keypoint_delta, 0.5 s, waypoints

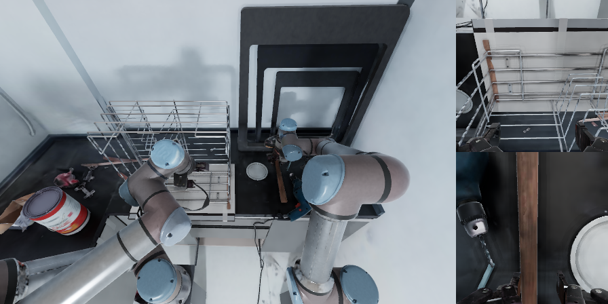R 266 896 664, 0 100 2, -100 0 3, 45. L -160 643 456, 2 88 47, -100 0 3, 88. Camera 945, -2 76 65, 100 2 0

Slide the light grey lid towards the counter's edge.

R429489535498498518508498530
